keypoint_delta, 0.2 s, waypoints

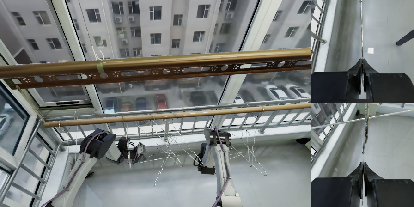R 432 998 490, 93 21 31, 32 0 -95, 2. L -75 1018 496, 88 46 15, 16 2 -99, 3. Camera 810, -1 71 70, 100 1 0

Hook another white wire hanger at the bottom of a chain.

R499501499500504495497504504 L510523511505488467512490459
